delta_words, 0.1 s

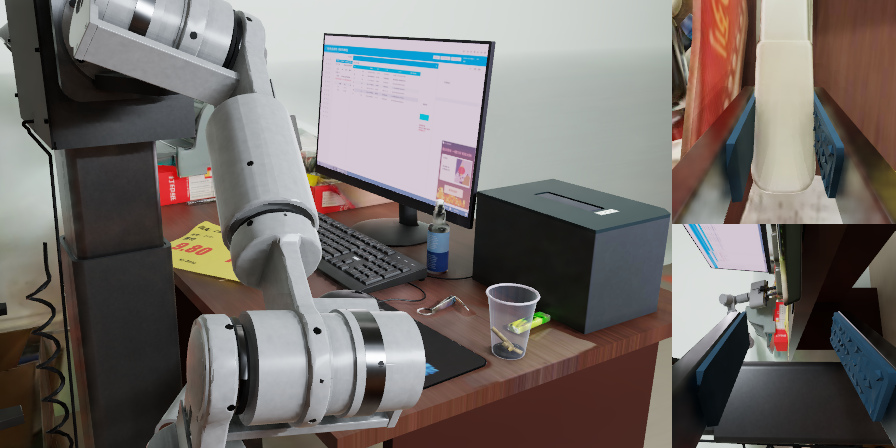R -128 451 746, 13 -1 99, 1 100 1, 45. L -134 419 1615, 22 91 -34, -82 -1 -58, 24. Camera 460, 0 30 95, 100 1 0

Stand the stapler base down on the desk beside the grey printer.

R right 0 tipaway 0 open 1 L left 2 up 6 tipaway 0 close 24
